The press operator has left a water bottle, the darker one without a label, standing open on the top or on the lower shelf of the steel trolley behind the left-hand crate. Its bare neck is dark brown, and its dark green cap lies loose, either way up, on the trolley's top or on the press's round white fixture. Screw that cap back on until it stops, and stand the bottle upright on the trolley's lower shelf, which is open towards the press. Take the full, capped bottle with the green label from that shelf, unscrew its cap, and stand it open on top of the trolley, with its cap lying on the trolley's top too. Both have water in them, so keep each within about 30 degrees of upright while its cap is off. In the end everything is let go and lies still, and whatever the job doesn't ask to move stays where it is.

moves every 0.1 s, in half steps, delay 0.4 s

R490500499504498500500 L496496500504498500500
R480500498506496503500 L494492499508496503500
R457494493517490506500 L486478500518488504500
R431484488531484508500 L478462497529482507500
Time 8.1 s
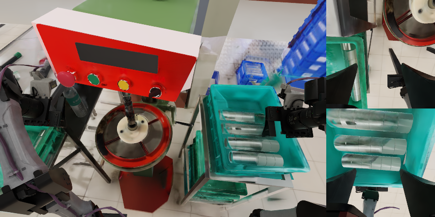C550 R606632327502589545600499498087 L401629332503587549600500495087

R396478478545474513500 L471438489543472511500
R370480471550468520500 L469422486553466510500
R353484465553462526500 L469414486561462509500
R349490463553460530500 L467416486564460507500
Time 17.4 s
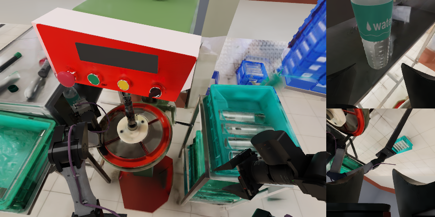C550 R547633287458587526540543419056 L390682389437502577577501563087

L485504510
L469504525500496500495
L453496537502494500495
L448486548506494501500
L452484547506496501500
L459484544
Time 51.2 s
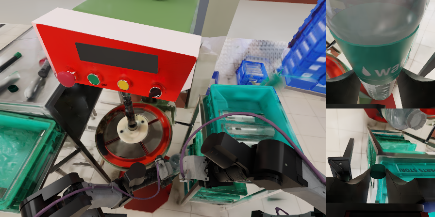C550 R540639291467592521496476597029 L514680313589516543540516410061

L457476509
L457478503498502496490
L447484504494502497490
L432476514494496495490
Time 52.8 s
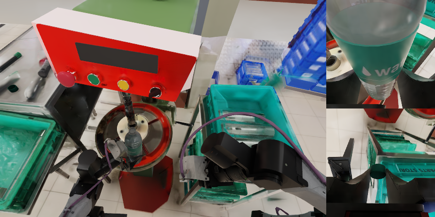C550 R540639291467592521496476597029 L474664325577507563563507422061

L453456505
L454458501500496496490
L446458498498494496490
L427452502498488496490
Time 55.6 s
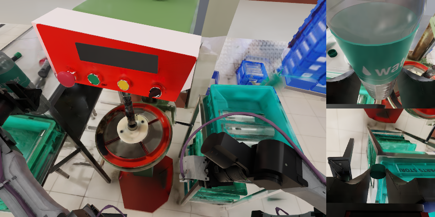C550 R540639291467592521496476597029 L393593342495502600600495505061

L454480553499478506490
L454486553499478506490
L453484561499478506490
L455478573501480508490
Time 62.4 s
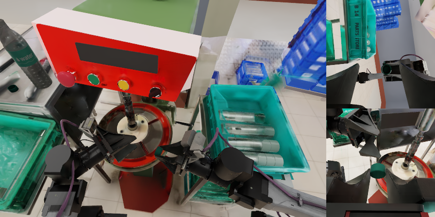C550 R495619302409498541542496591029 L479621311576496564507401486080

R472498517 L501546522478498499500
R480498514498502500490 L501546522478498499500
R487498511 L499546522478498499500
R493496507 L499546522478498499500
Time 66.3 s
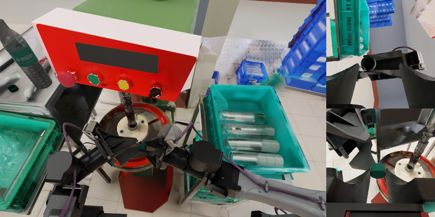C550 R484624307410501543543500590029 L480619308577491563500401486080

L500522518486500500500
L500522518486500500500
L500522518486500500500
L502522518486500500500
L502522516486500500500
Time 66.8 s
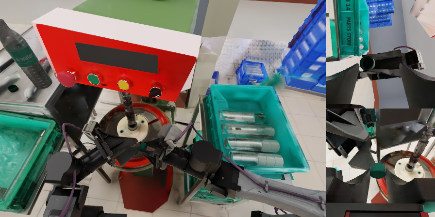C550 R484624307410502543543500590029 L480619308577491563500401486080

L500522516486500500500
L500520516488500501500
L500520516488500501500
L500520516488500501500
L502520514488500501500
L502520514488500501500
L501518512490500501500
L501516510490500501500
L501516510490500501500
L501516510490500501500
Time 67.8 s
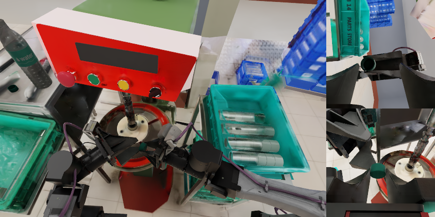C550 R484625307410502543543500590029 L480619309577492563500401487080

L501514510492500501500
L501514510492500501500
L501514510492500501500
L501514508492500501500
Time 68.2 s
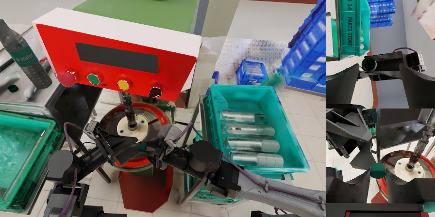C550 R484625307410502543543500590029 L480620309577492563500401488080

L501512508492500501500
L499510506
L499508506
L500506504
L502506504
L502506504
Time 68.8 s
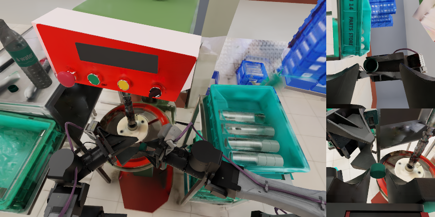C550 R484625307410502543543500590029 L480620310577493563500400490080

L500506504
L500506504
L500506504
L502506504
L502506504
L500504504
L500504504
L500504502
L500504502
hold
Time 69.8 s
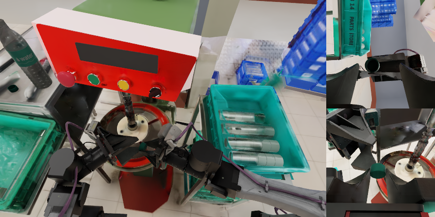C550 R484624307410502543543500590029 L480621310577494563500400491080

hold
L502504502
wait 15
L499510506494500499500
L500532516484498500500
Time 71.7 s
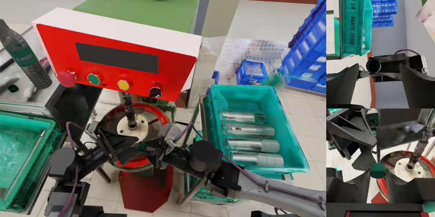C550 R484624307410502543543500590029 L481622311577495563500400492080

L500542520480498500500
L498534516486498500500
L499524508492498499500
L500520504494500499500
L500520504
L500520504
L500520502
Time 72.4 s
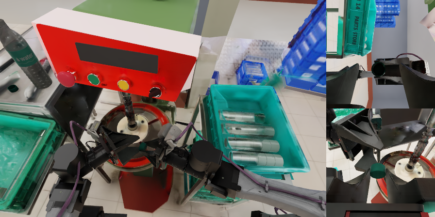C550 R484624307410502543543500590029 L481624313577499563500400498080

L500518502
L500518502
L500518502
L500518502
L498518502
L500518502
L500514500
L500512500
L498512502
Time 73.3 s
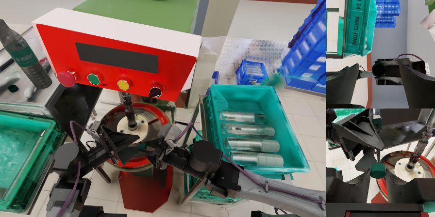C550 R484624307410502543543500590029 L481625313577500564500400499080

L500512502
L500512500
L500512500
L500512502
L500512502
L498512502
L500512500
L500512500
R496500504 L500512502
R489502505 L498512502
R489502505 L498512502
R487502505 L500512500
R485498506 L500512500
R487496505 L500512502
R494496503 L500512502
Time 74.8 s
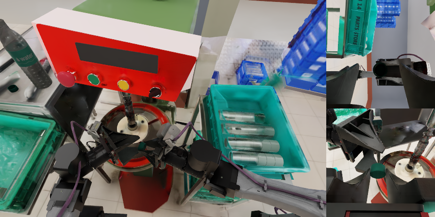C550 R483625308410502543543500590029 L481625313577500564500400500080

R498494502 L500512500
R498492500 L500512502
R498492500 L500512502
R498494500 L498512502
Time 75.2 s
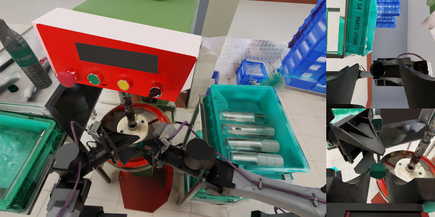C550 R481626309410503543543500590029 L481625313577500564500400500080

R498494500 L498512502
R498494500 L500512500
R498494502 L500512500
R498494502 L500512502
R498494500 L500512502
R498494500 L500512500
R498494500 L500512500
R498494500 L500512502
R500494500 L500506500
R500494500 L500500500500500500500
R500496500 L500500500500500500460
R500496500 L500500500500500500460
R500496500 L500500500500500500460
L500500500500500500460
L500500500500500500468
L500500500500500500471
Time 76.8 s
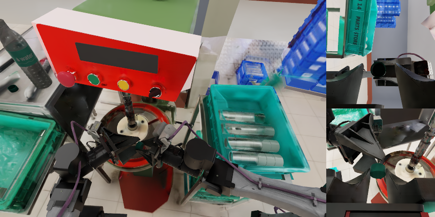C550 R481625309410503543543500590029 L481625313577500564500400500051

L500500500500500500472
L500500500500500500472
hold
hold
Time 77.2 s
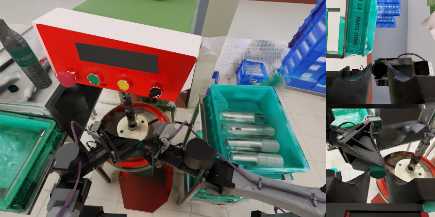C550 R481625309410502543543500590029 L481626313577500564501400500029

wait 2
R500500500500500502527
R500500500500500502527
R500502500500500500524
R502512498
R502512498
R502512498
R502512500
R521512490
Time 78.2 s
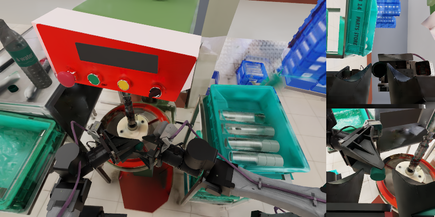C550 R481623309410499543543500590055 L481626313577500564501400500029

R538512482
R562514471
R574512466
R564514471 L492498503502498504490
R547518479497500494500 L483496508501494508490
R526528487497500492500 L460490520506486519490
R515532492497500492500 L438474529513480528490
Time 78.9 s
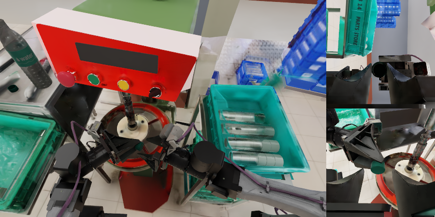C550 R486623307410499543543500590055 L481626313577500564501400500029

R511532495497500492500 L428468532518480536490
R511528495497500492500 L426468530521482541490
R509526495497500494500 L450474518520490535490
R511524495497500494500 L448474516520492535490
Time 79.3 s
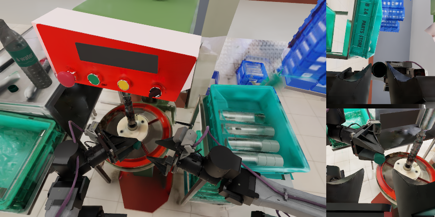C550 R492621304410497543543500590055 L476627316573507568505400505029

R509526495497500494500 L437474519518488538490
R509524495497500494500 L444476518516490532490
R509524495497500494500 L441476519518490536490
R509524495497500494500 L435474519514490538490
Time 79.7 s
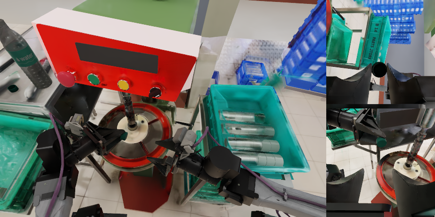C550 R492621304410498543543500590055 L465625322561517577521402505029

R509524495497500494500 L439474519514490534490
R509524495497500494500 L435474521516490538490
R509520495497500494500 L427478522512488540490
R506512497 L433476519510488537490
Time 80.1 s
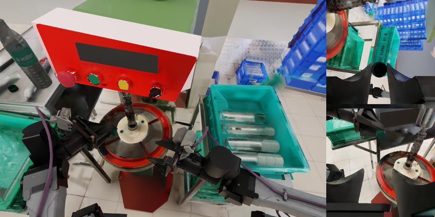C550 R492621304410498543543500590055 L455623326551524582535407506029

R504504496 L427476522509486541490
R502502498 L421476523507486543490
R502504498 L425478522508486539490
R502504498 L421478521505486541490
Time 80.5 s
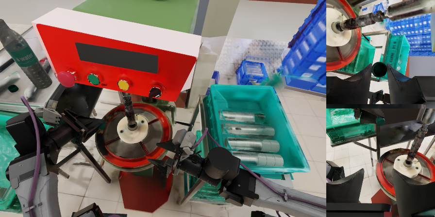C550 R493624303410501543543500590055 L444621330542530586549413507029

R502504498 L417478521503484543490
R502504498 L425476520504486539490
R502504498 L423478521503486541490
L417476523501486542490
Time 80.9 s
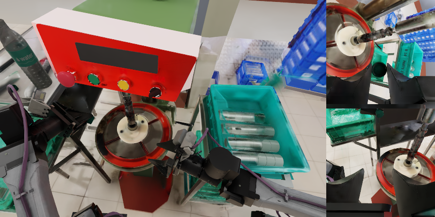C550 R493624303410501543543500590055 L433619334530535588562422510029

L426478518500486538490
L421480519497486540490
L415476520497484542490
L424476517500486538490
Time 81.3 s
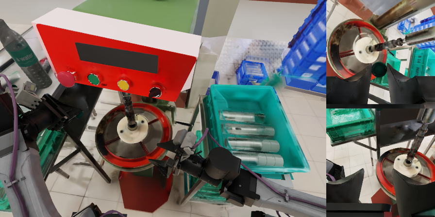C550 R493624303410501543543500590055 L422616339518540590575435514029

L420480517498486538490
L415478518495484542490
L424478515496486536490
L420482517494486538490
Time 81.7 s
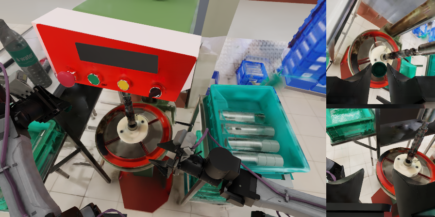C550 R493624303410502543543500590055 L412614343506543590585450519029

L415478518493484541490
L426478516494486536490
L424482515494486538490
L422480517493486540490
